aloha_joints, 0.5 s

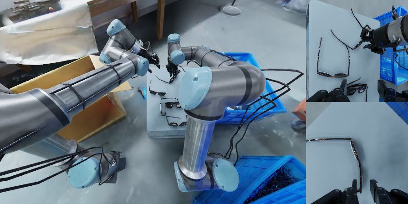R joints 95 -53 78 -109 -97 -128, 671 -152 432, -10 -13 -99, -73 -67 17, 28. L joints 62 -75 97 -132 -120 145, 568 2 617, 2 -58 -82, 3 -82 58, 62. Camera 72 6 1129, 45 1 -89, 1 -100 0
[1.084, -1.315, 1.699, -2.299, -2.092, 2.524, 0.71, 1.654, -0.916, 1.363, -1.903, -1.692, -2.228, 0.32]

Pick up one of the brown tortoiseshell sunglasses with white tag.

[1.084, -1.315, 1.699, -2.297, -2.091, 2.525, 0.71, 1.653, -0.880, 1.409, -1.985, -1.692, -2.229, 0.00]
